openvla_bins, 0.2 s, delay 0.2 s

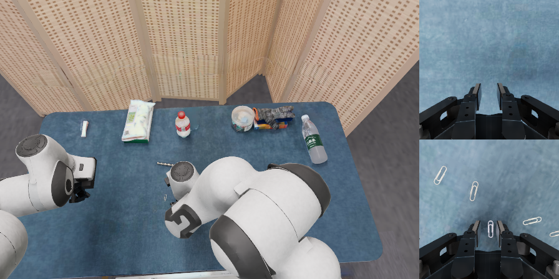R -83 252 1075, -1 49 87, 86 -45 26, 24. L -419 171 927, -1 48 88, 9 87 -48, 24. Camera 1084, 1 -49 -87

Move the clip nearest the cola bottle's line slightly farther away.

128 129 129 128 128 128 71 128 128 128 128 128 128 71
